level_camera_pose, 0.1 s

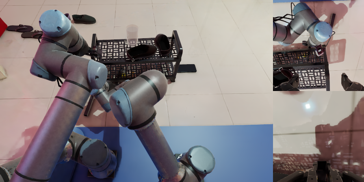R -148 963 704, 31 73 60, -95 23 21, 22. L -224 550 566, 3 88 48, -100 1 4, 87. Camera 985, 0 83 56, 100 0 0
R463741426531573560405523521022 L444637391503588548400501504087

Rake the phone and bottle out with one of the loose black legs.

R469740428534575556406523527000
